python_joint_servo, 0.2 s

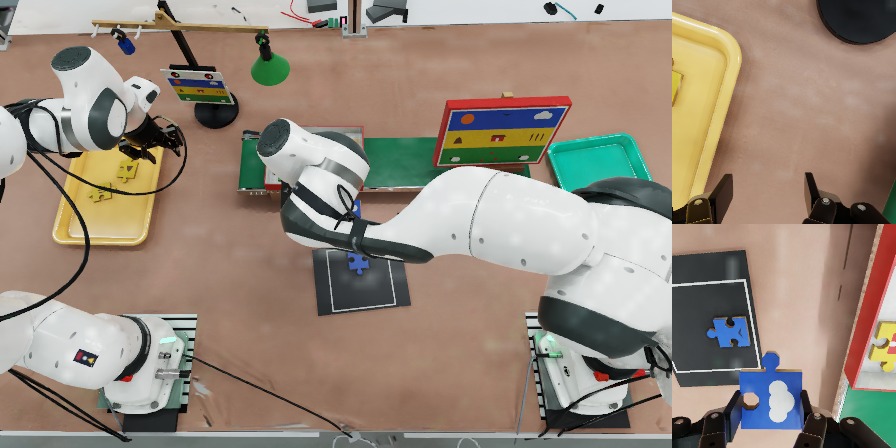R joints 82 37 -23 -84 3 99 -30, 292 20 169, -1 -34 -94, 100 3 -2, 51. L joints -20 -2 17 -144 -4 141 -17, 460 491 145, 0 -4 -100, 29 -96 4, 62. Camera -39 29 1042, 32 3 -95, -1 -100 -3
right.servo_j([1.435, 0.645, -0.395, -1.461, 0.051, 1.734, -0.531])
right.gripper.move(0.051)
left.servo_j([-0.350, -0.038, 0.290, -2.509, -0.069, 2.467, -0.295])
left.gripper.move(0.062)

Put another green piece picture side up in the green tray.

right.servo_j([1.520, 0.539, -0.409, -1.635, -0.026, 1.741, -0.484])
right.gripper.move(0.011)
left.servo_j([-0.379, -0.068, 0.242, -2.514, -0.005, 2.446, -0.525])
left.gripper.move(0.061)
